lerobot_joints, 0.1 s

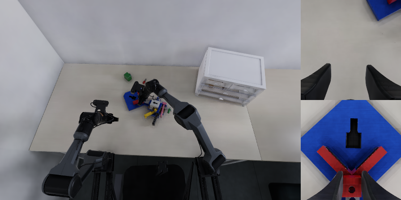R joints 34 140 -122 14 56 -35, 402 105 64, 13 36 -92, 94 -34 0, 22. L joints -8 58 -35 -2 49 3, 215 277 164, 38 -4 -92, -10 -100 0, 42. Camera -93 13 992, 46 2 -89, 3 -100 -1
{"right_j1.pos": 33.6, "right_j2.pos": 140.1, "right_j3.pos": -121.7, "right_j4.pos": 14.1, "right_j5.pos": 56.2, "right_j6.pos": -35.2, "right_grip.pos": 22, "left_j1.pos": -7.6, "left_j2.pos": 58.5, "left_j3.pos": -34.7, "left_j4.pos": -1.6, "left_j5.pos": 48.5, "left_j6.pos": 3.2, "left_grip.pos": 43}

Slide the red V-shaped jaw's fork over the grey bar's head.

{"right_j1.pos": 32.8, "right_j2.pos": 137.9, "right_j3.pos": -116.8, "right_j4.pos": 14.4, "right_j5.pos": 53.8, "right_j6.pos": -36.0, "right_grip.pos": 10, "left_j1.pos": -7.6, "left_j2.pos": 58.5, "left_j3.pos": -34.7, "left_j4.pos": -1.6, "left_j5.pos": 48.5, "left_j6.pos": 3.2, "left_grip.pos": 43}
